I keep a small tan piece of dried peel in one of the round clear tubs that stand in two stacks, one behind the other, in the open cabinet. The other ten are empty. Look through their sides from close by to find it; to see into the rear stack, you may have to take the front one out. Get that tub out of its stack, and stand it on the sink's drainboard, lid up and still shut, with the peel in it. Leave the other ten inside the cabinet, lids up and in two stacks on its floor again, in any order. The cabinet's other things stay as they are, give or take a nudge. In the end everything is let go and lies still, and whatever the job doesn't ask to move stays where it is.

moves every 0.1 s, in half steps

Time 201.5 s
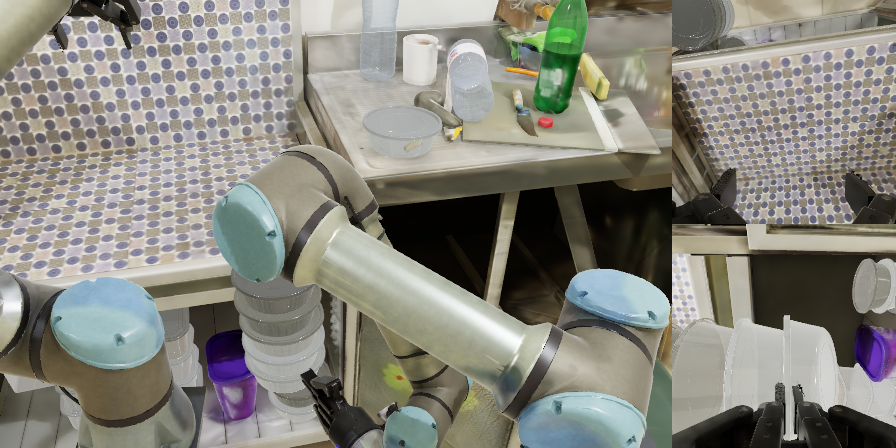C534 R484719448445499583499600501008 L410576479498588548400502493088

R507650498498504500492
R509650496498506500492
R509650498500508500492
R510650502500508498492
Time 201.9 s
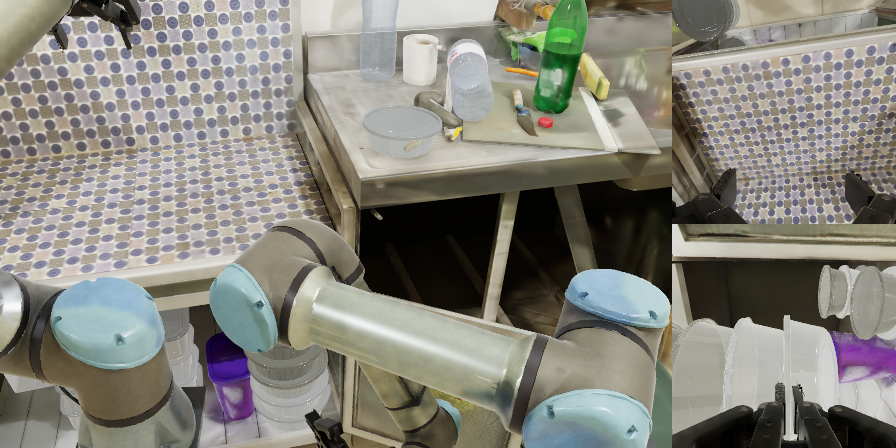C534 R485747448448499585499600501007 L410576479498588548400502493088

R504636536500512500492
R498622565498516500492
R492580609500520500492
R487546627500520498492
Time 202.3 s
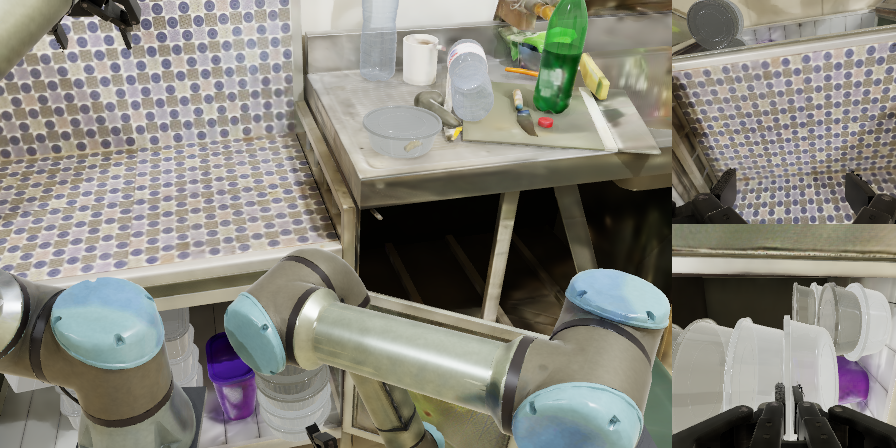C534 R484766461457499590500600501007 L410576479498588548400502493088

R487516637500520500492
R484508632500518500492
R486504616500516500492
R489504604500514500492
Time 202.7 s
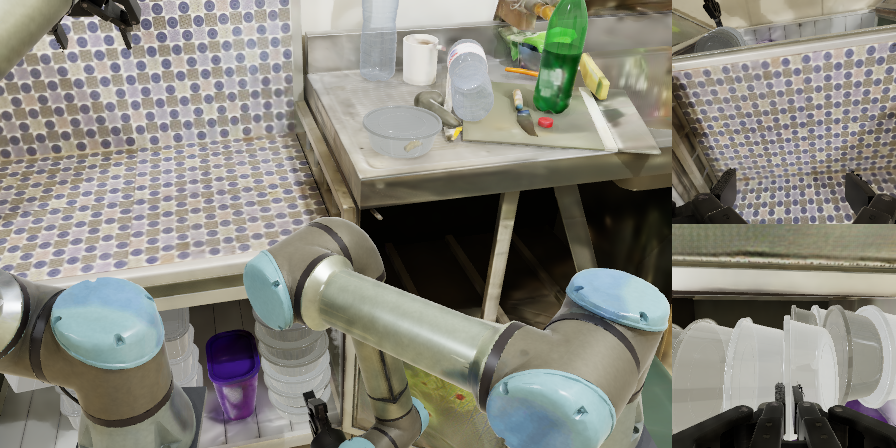C534 R482768484468500595500600501007 L410576479498588548400502493088

R492506581500512500492
R494508566500510500492
R497516538
R499522522
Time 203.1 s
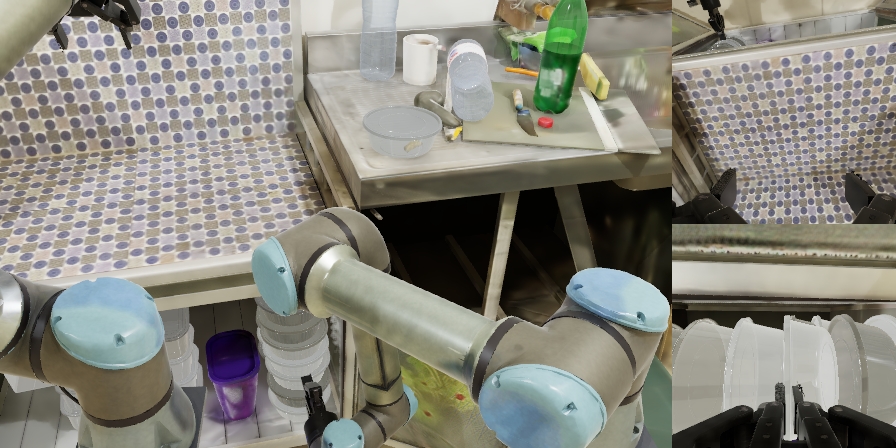C534 R481770495473499596500600501008 L410576479498588548400502493088

R501526504
R502524500
R502514500
R502508499
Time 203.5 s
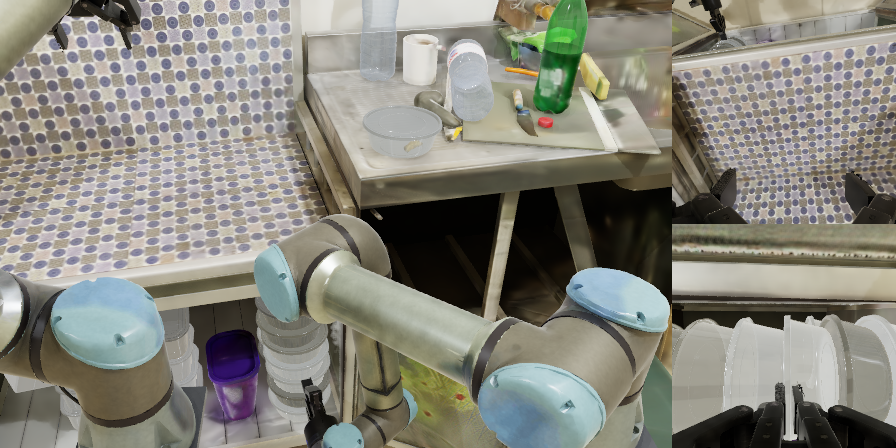C534 R481773496473499596500600501008 L410576479498588548400502493088

hold
hold
hold
hold
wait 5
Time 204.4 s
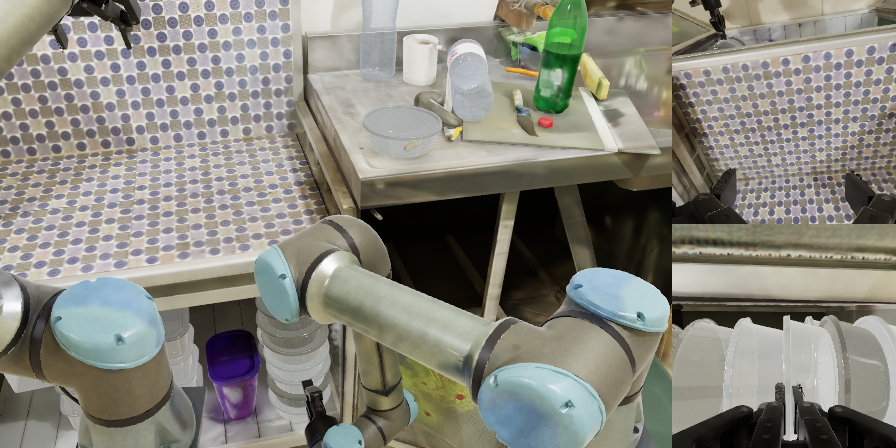C534 R481773496473500596500600501008 L410576479498588548400502493088

R500500500500500500519
R500500500500500500519
R500500502500500500519
R500502502500500500510
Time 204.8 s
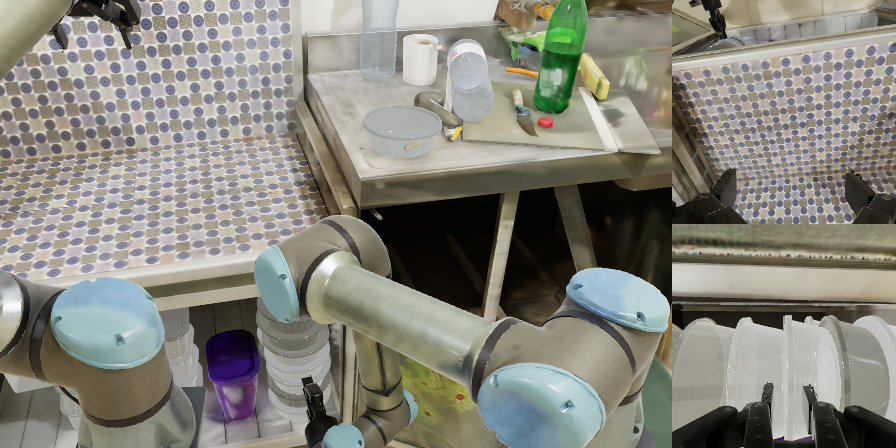C534 R481773496473500596500600501026 L410576479498588548400502493088

R503500488
R506500477
R511492445
R513490421
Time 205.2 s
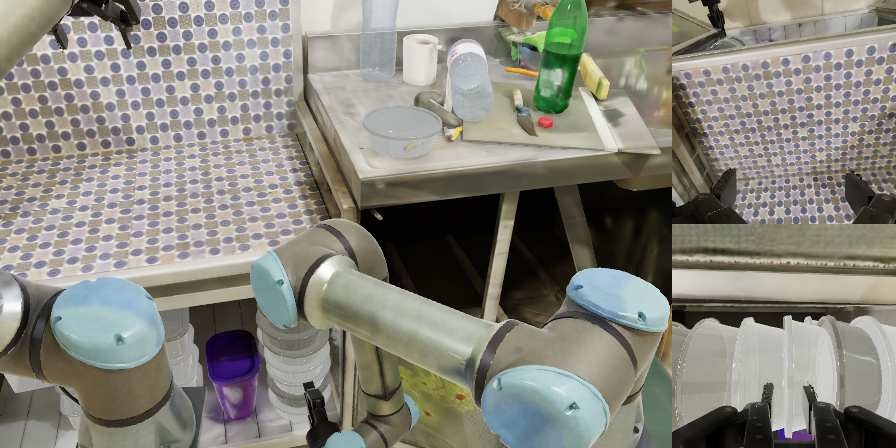C534 R482773490473500596500600501026 L410576479498588548400502493088

R513482398500496500500
R509478395
R508478407500496502500
R505480423501496502500
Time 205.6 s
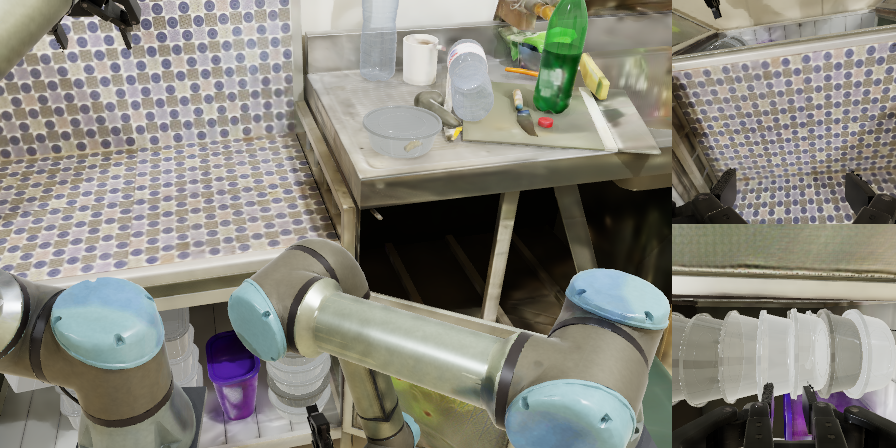C534 R484770471471500596500600500026 L410576479498588548400502493088

R501486453
R500490467
R501496486
R499496494
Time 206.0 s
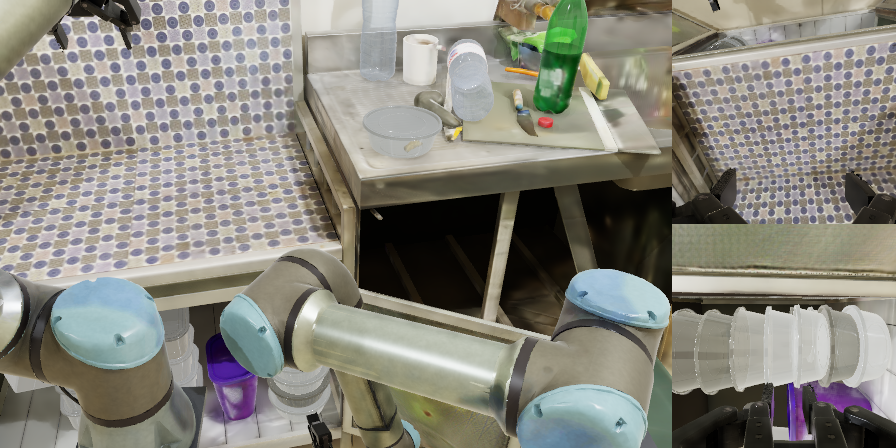C534 R485768466470499595500600501026 L410576479498588548400502493088

R498496501
R498496501
hold
hold
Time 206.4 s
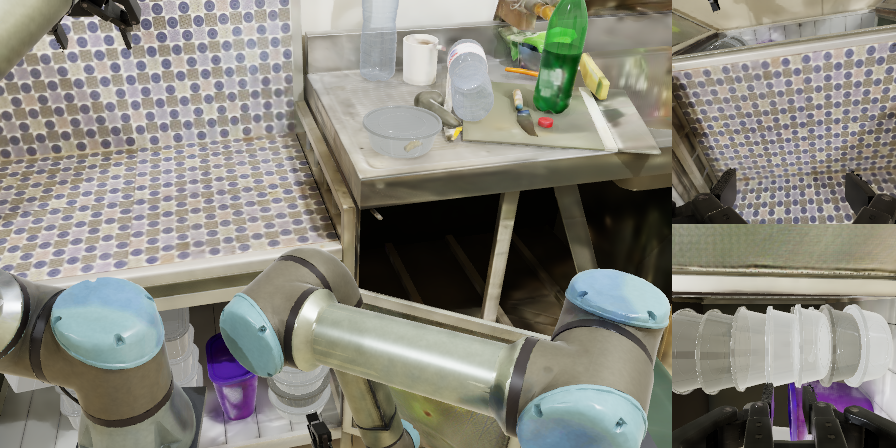C534 R485768466470499595500600501026 L410576479498588548400502493088

hold
hold
hold
hold
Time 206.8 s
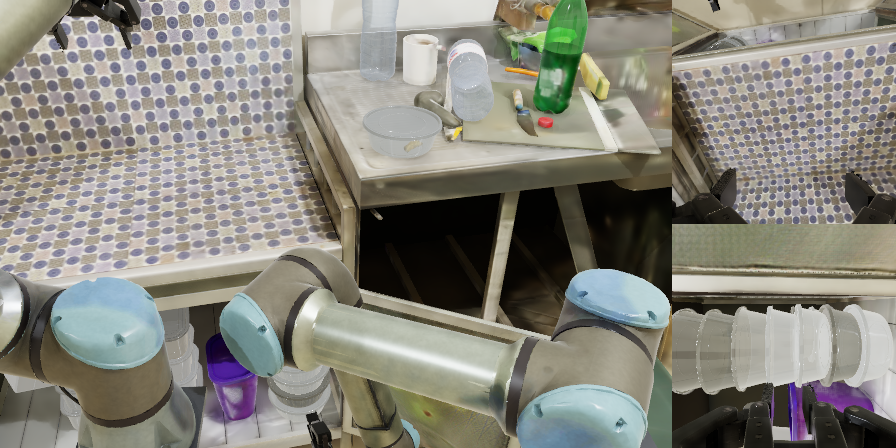C534 R485768466470499595499600501026 L410576479498588548400502493088

hold
hold
hold
hold
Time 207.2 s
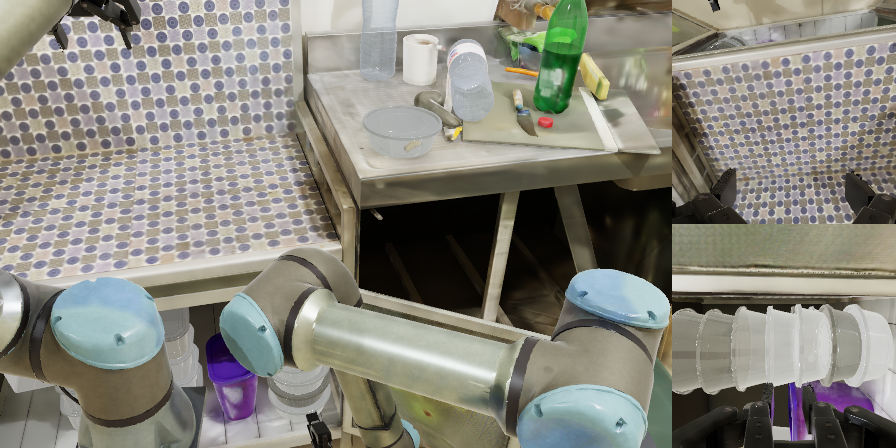C534 R485768466470499595499600501026 L410576479498588548400502493088

hold
hold
hold
hold
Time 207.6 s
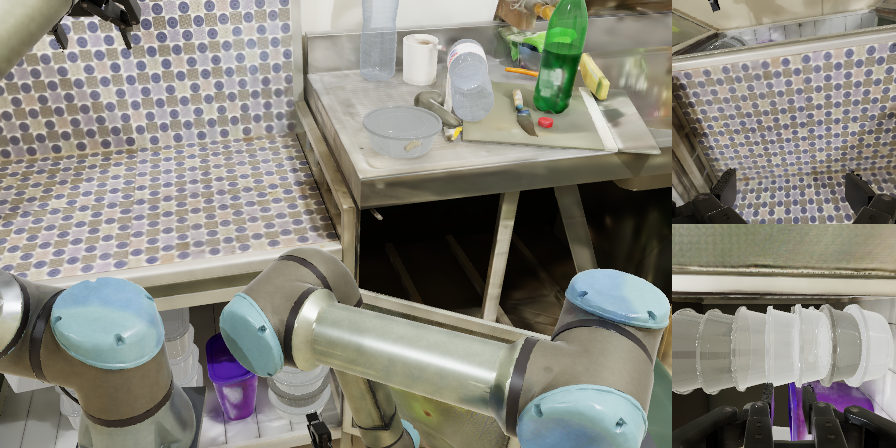C534 R485768466470499595499600501026 L410576479498588548400502493088

done
